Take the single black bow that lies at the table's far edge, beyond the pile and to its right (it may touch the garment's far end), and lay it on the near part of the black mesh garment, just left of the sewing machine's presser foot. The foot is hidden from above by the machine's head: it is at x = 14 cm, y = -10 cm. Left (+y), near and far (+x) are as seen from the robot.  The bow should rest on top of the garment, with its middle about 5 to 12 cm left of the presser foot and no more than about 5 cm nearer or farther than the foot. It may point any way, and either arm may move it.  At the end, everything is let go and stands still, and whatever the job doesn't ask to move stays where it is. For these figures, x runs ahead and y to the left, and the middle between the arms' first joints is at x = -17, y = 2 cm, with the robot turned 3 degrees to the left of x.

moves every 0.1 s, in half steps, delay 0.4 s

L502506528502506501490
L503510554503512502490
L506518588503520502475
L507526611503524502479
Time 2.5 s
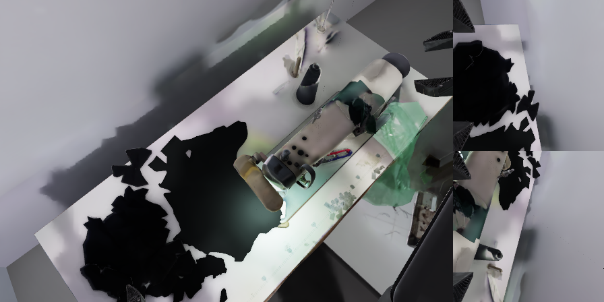C565 R596632360427561532541502591108e659636276 L440667251465561572590499544108e523653166

L510536625504526501466
L510540627503524500475
L510546625502524501465e432504548
L510548625502524501475e433500550
L507556618500520500465
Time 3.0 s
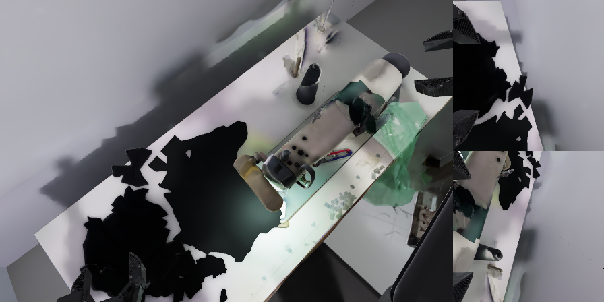C565 R596632360427561532541502591108e659636276 L440671267473559576594500533087e517655170

L508556621500520500475
L509558609497518500483
L507558598497516500493
L505552582496512499500
L504548567494508501500
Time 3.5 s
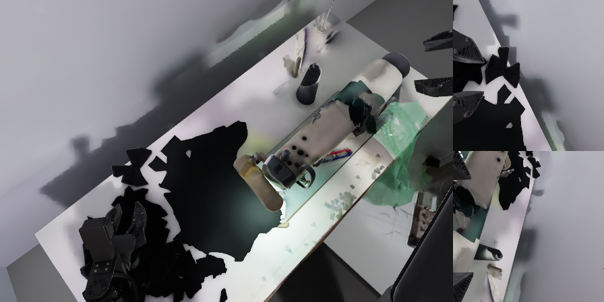C565 R596632360427561532541502591108e659636276 L443685300490557581599500512035e501656185

L503536554494506501500
L505534545496506499500e470486535
L502516528e476488517
L498506506
hold
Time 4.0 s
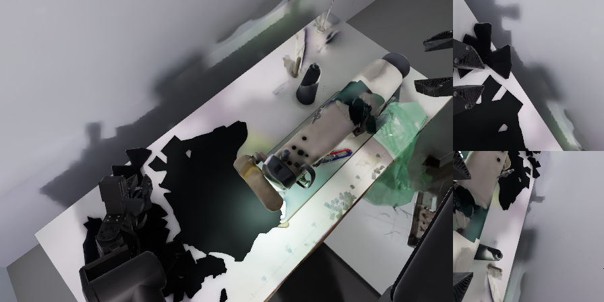C565 R596632360427561532541502591108e659636276 L444699321499560580600500501024e492655201

hold
L499524502
L496546502
L498540499
L500526500
L500522503e487494501
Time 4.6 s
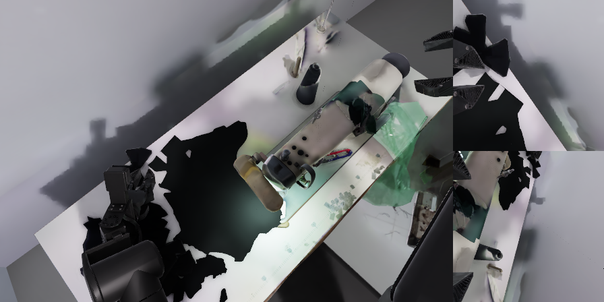C565 R596632360427561532541502591108e659636276 L444702326500561579600500499024e489653205

L502518501500502500477e487494498
L498506499499502502477
L500498500500502500485
L502500501500500500492
L493472503500500500492
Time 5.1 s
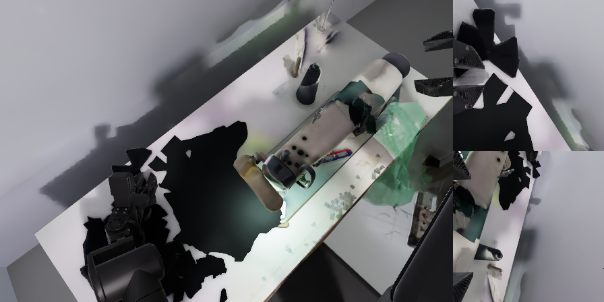C565 R596632360427561532541502591108e659636276 L444710326500561579600500500024e489653205

L489444505500500500492e477488494
L487452505e479490495
L493482503
L503502500
hold
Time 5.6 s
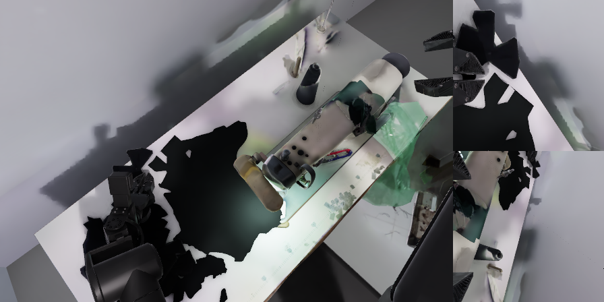C565 R596632360427561532541502591108e659636276 L444710325501562579600500499009e488652205

hold
L488470504497498500492
L475440507
L476402510499494502492
L486392500494488501492
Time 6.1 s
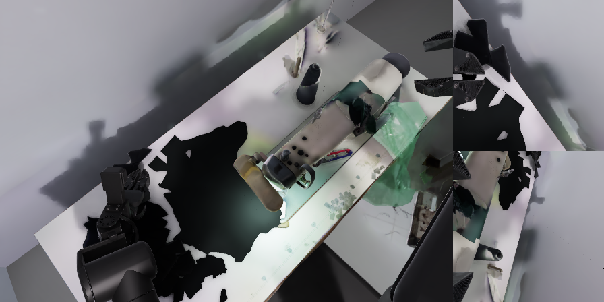C565 R596632360427561532541502591108e659636276 L442704326501561579600500499009e485651205

L516396487497488500492
L538408478499488502492
L571458465500492500492
L591492461
L606520455
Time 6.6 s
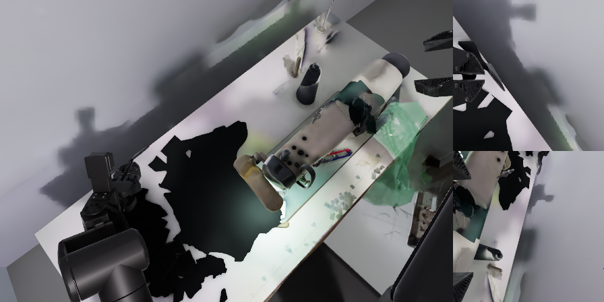C565 R596632360427561532541502591108e659636276 L439687325496565576600500505009e482649206

L608520459498502499492
L612522459e562522453
L618522458
L620526452
L619526449
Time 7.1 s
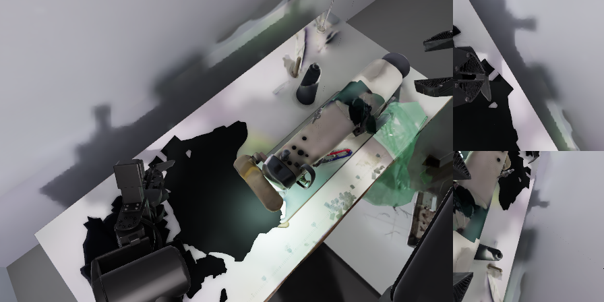C565 R596632360427561532541502591108e659636276 L456679317492565575600501510009e491654201

L615532449
L613538450
L604552456
L598560462
L588566472497504498492
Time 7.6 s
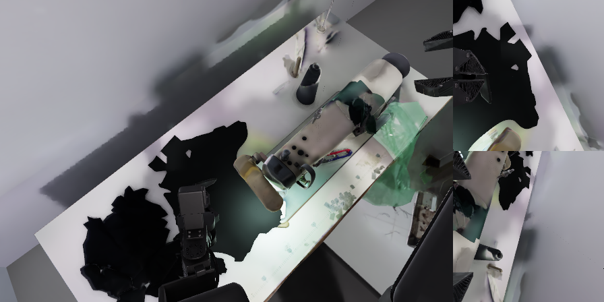C565 R596632360427561532541502591108e659636276 L486685305492566575600502509009e510658185

L585568477497506498492
L578556484498506499492e509486470
L578548484497506498492e506488477
L570534488
L563524491
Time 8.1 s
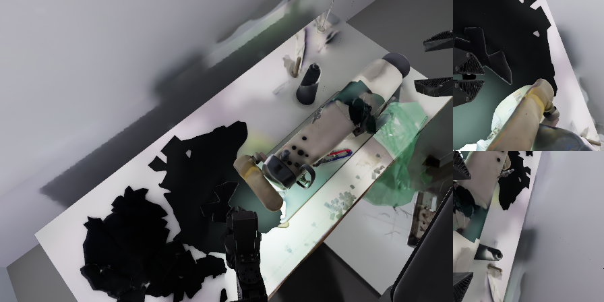C565 R596632360427561532541502591108e659636276 L509697297493565575600501508009e525655170

L553516494501502498492
L546512494
L525508496
L511504498e494500501
hold
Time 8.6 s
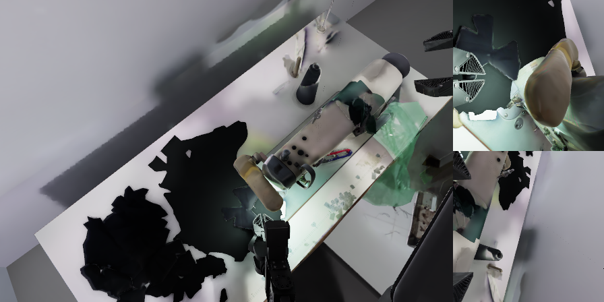C565 R596632360427561532541502591108e659636276 L525706295496566575600501505009e528653166

hold
hold
L500500500500502500534
L499500502500500500534
L500498500500500500529
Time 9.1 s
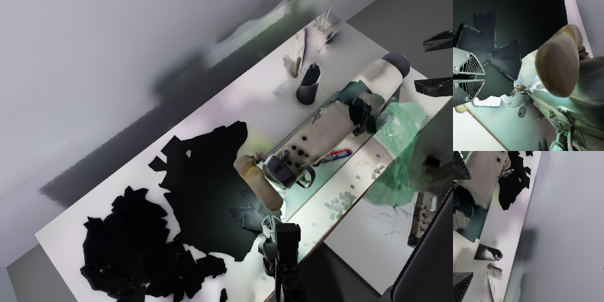C565 R596632360427561532541502591108e659636276 L530708294497566575600500504009e529652165

L500496500500500500512
L501478488
L502460477
L491444464
L481436455503500500500
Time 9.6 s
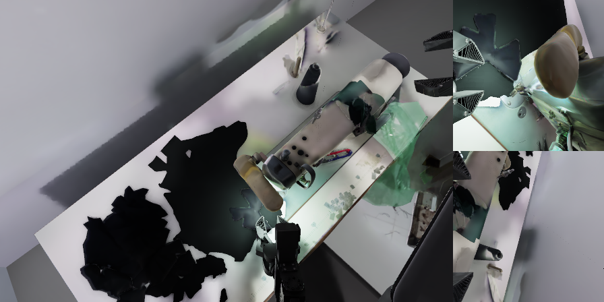C565 R596632360427561532541502591108e659636276 L530707294497566575600500504040e529652164

L464434450507500500500
L458440446510500500500
L456450452509500501500
L460464457506500502500
L477482477
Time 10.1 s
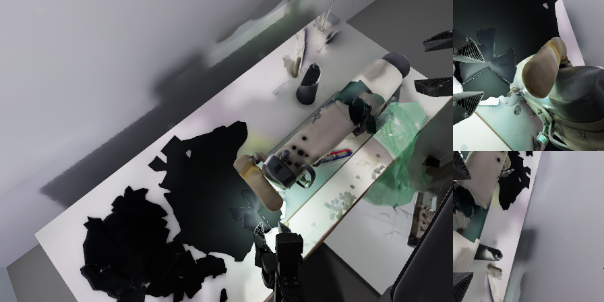C565 R596632360427561532541502591108e659636276 L528697288497565576600500504042e528649159

L491498489
hold
hold
hold
hold
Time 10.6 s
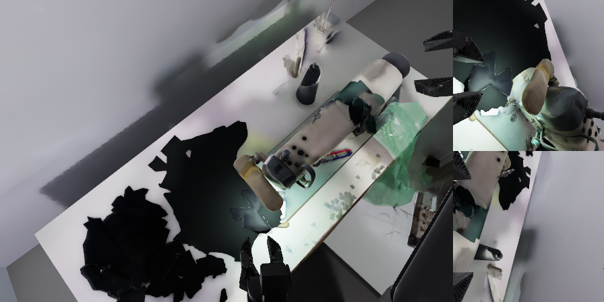C565 R596632360427561532541502591108e659636276 L519686278497560580600500504042e523637145

hold
hold
hold
hold
hold
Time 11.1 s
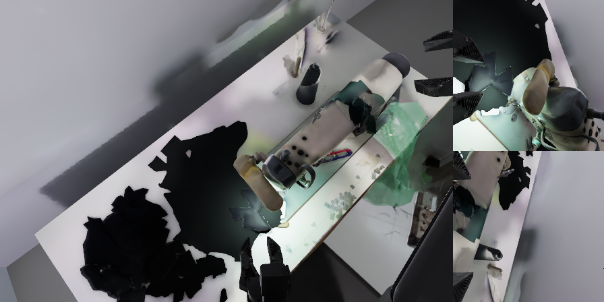C565 R596632360427561532541502591108e659636276 L519686278497560580600500504042e523637144

hold
hold
hold
hold
hold
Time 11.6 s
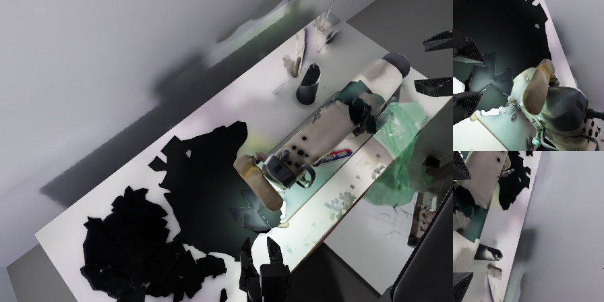C565 R596632360427561532541502591108e659636276 L519686278497560580600500504042e523637144

done
